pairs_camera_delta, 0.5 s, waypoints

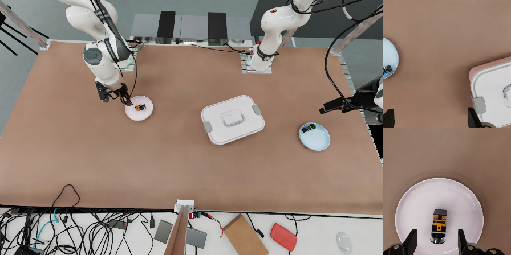R -377 -164 899, -1 31 95, -41 -87 28, 54. L 542 -63 577, -5 25 97, -100 5 -7, 89. Camera 933, 0 -33 -95

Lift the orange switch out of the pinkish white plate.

R: position x=+9 y=+9 z=+33 rotation rx=-0.8 ry=+1.2 rz=+3.2 grip=+1
